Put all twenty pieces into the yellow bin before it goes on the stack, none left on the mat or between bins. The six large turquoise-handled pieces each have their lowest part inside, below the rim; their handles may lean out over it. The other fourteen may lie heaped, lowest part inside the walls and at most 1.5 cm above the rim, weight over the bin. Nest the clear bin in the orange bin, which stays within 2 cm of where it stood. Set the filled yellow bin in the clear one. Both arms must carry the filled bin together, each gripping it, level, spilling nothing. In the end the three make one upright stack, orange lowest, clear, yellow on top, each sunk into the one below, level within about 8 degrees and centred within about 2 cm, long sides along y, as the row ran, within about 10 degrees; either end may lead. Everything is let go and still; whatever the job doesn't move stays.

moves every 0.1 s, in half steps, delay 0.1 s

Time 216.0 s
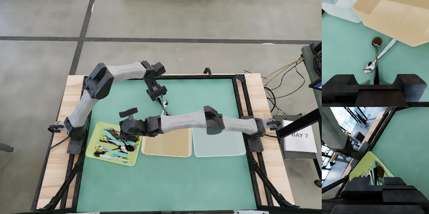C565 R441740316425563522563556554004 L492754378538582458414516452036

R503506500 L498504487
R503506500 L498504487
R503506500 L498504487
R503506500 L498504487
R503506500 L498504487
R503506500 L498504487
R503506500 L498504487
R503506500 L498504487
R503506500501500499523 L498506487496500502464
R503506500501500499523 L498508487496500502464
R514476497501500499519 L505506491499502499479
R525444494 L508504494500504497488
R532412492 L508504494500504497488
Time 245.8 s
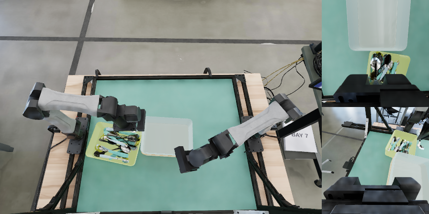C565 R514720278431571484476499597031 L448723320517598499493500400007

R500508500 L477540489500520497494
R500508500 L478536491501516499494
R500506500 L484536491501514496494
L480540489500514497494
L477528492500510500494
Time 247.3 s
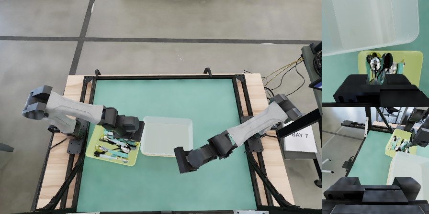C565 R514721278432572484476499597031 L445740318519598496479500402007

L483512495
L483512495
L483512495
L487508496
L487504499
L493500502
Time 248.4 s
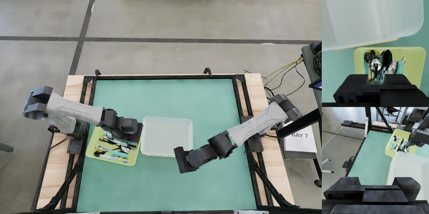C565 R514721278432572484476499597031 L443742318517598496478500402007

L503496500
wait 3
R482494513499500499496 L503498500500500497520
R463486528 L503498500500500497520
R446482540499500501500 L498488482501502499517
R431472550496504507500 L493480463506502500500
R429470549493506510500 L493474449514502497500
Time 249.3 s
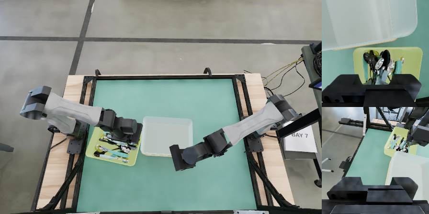C565 R509722283434573485478500597026 L441741314516599496476500403026

R429474546490508510500 L503468448521498489500
R428476545489510512500 L513464449526496478500
R428476545489510512500 L514464450529494472500
R428476547488512513500 L513466452530494465500
R428476547486514515500 L514466453528492458500
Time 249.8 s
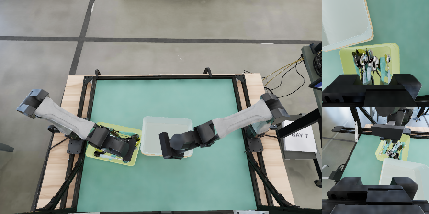C565 R499722291430570486484504599026 L438737303522597508470515406026

R429478549485516513500 L514466453523492453500
R429480549485518513500 L517466453517492450500
R429478549483518515500 L517470450511494450500
R429478549482520516500 L514476447504496452500
R429478552482520516500 L510488449502494460500
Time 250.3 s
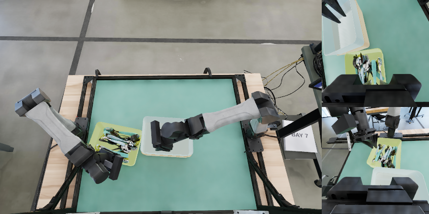C565 R485723301424564488494511599026 L437732289550585518472535411026

R429478552482520516500 L506498450501492470500
R431480553483520515500 L506504473502492483500
R431480553483520515500 L511506486501492490500
R430478555484520517500 L515500492501492493500
R430478555484520517500 L513500493501496496500
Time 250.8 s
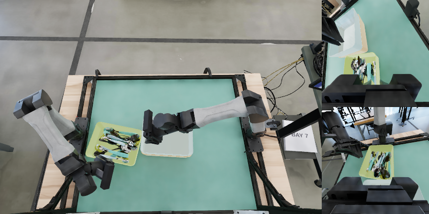C565 R473723310418557492505520598026 L436732284559579519478538410026

R431480556485520516500 L513500493
R431480556485520516500 L511500491
R432482557488520516500 L510498493
R433484560488518516500 L508498494
R433486560489518517500 L504498496
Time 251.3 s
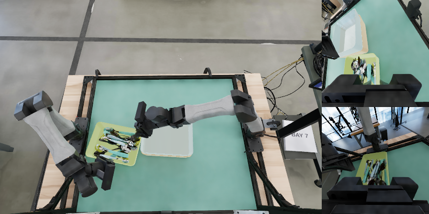C565 R461724318413549498514528595026 L438732283559578520479539410026

R433488563491518516500
R435494560490516513500
R434496561492516514500
R453490547495512511500
R460494545495510509500
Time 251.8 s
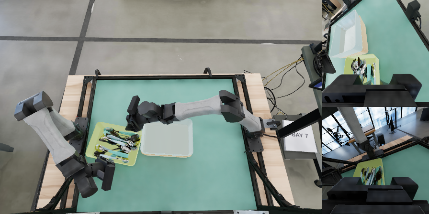C565 R450727326410544502519533592026 L438732283560578520479539410026

R460494542496508510500
R459494544496508510500
R471496539497506506500
R476498535497506506500
R478494529497504506500
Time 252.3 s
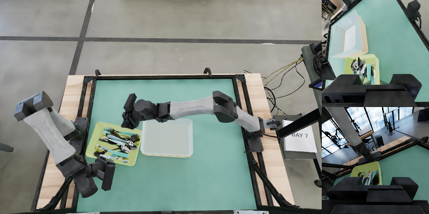C565 R444730331409542505521535591026 L438732283560578520479539410026

R480496528497502506500
R480498528
R481498529
R481496529500504506500
R481496529500504506500
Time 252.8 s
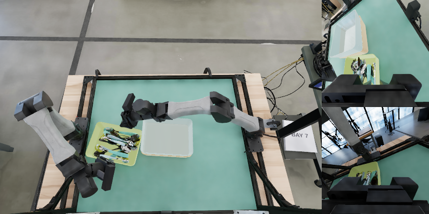C565 R442733332410542504521536591026 L438732283560578520479539410026

R482490527500504506500
R487486526500504506500
R488484524500504506500
R489482523500504506500
R489482523500504506500
R491482524500504506500
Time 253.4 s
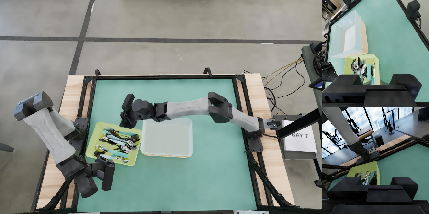C565 R441734333409542504521536591026 L438732283560578520479539410026

R494486521
R495492514
R496498504
hold
R500502497
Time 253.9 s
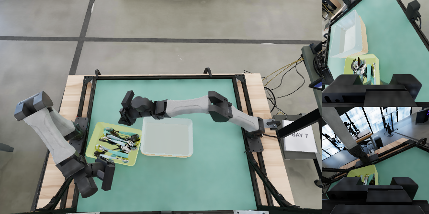C565 R440732336409540506522536591026 L438732283560578520479539410026

R500502497
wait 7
R498510493 L506510500498500496500
R494522489 L511520500497502494500
R491532489 L510530510501504493500
R493538487 L501544528510504495500
R491534483 L496548540514504500500
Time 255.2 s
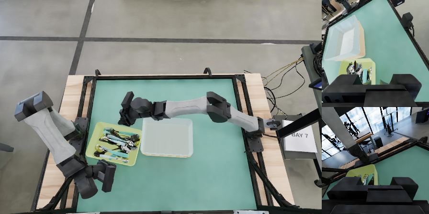C565 R439736336409540506522536590026 L441734279565575514481533408026

R488526481 L497546541514504500500
R491510483 L496534540514502502500
R491508486 L494534541514502502500
R491506489 L495532537513502504500
R490508490 L494534538513502504500
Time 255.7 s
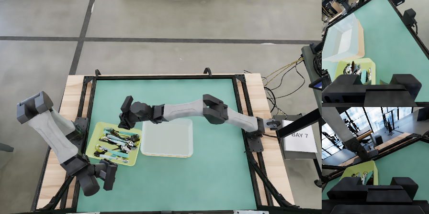C565 R438741334409541505521537591026 L442738280566574513481534408026

R494508492 L493530534513502504500
R494508492 L493530534513502504500
R494508492 L493536537513500504500
R493510490 L493540540511500505500
R493510490 L491544541511500505500
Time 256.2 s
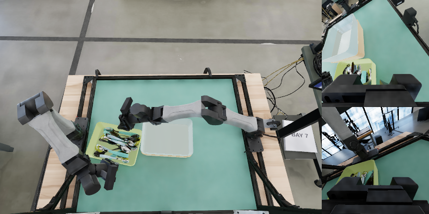C565 R437744333409540505521537591026 L443739281567573513480535408026

R494506492 L489544541512498508500
R496500493 L489544541513496510500
R496494496 L487544540513496510500
R497496494 L487544540513496510500
R497496494 L487544540513496510500
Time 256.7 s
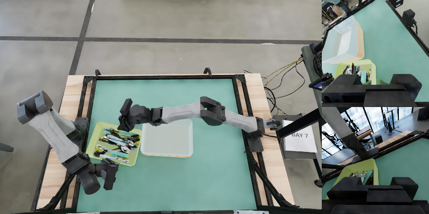C565 R437745332409541505521537591026 L444740281569572512480535408026

R497496494 L484544540512496511500
R497496494 L484526529509500508500
R499498499 L491512516504500504500
L496506507
L496504504
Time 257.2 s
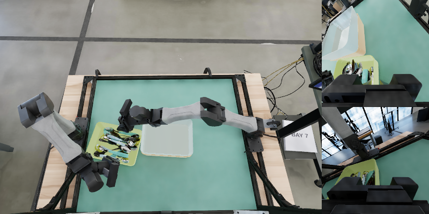C565 R436745331408540506521536591026 L442745286565574517480538410026

hold
hold
hold
hold
R501500501500500500474 L500498500500502500474
R501502501500500500474 L500498500500502500474
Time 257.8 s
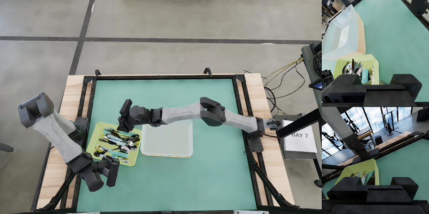C565 R436745331408540506522536591019 L442745286565574517480539410019

R501502501499500499488 L501498499500502500489
R500500500499498499494 L501498499500502500493
R500500500499498499494 L501498499500502500493
R500500497500498500494 L500498497500502500493
hold
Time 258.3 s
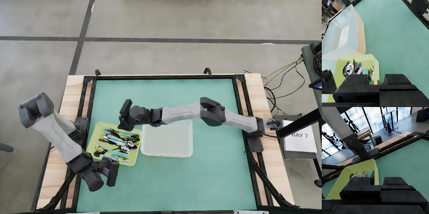C565 R436745332409540506522536591007 L442745286565574517480539410008

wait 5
R500484497 L501486499
R500468497 L501472499
R499454499 L501462499
R499440499 L505450494
R497432497 L510440493
R497426497497500506495 L513438493498498493493
